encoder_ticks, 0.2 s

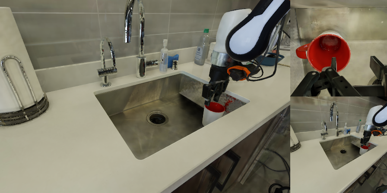R joints 20 13 -9 -148 5 160 5, 429 77 -14, -2 0 -100, -4 100 0, 56. Camera 117 606 329, 73 -44 -52, -51 -86 2
2273,2193,1946,363,2100,3865,2107,56

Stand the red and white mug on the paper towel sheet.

2266,2203,1951,354,2113,3897,2099,56
